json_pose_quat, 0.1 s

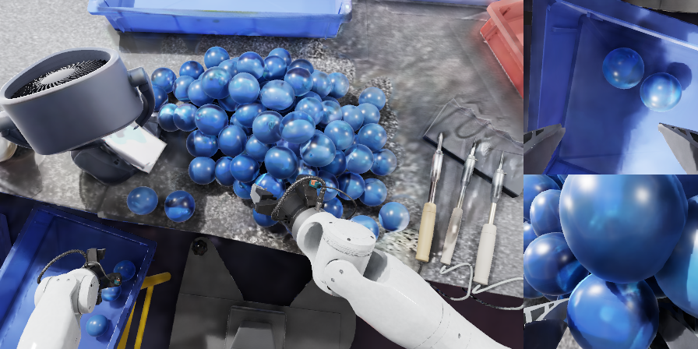R 389 10 62, 55 49 -67, 22 -86 -45, 66. L 158 455 -218, 15 22 -96, -98 -11 -18, 78. Camera 212 5 765, 28 4 -96, 14 -99 0
{"right": {"position": [0.389, 0.010, 0.062], "rotation": [0.259, -0.914, -0.031, -0.311], "gripper": 0.066}, "left": {"position": [0.158, 0.455, -0.218], "rotation": [0.136, -0.746, 0.652, 0.016], "gripper": 0.078}}

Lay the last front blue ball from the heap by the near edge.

{"right": {"position": [0.382, 0.006, 0.071], "rotation": [0.260, -0.914, -0.032, -0.311], "gripper": 0.046}, "left": {"position": [0.158, 0.456, -0.218]}}
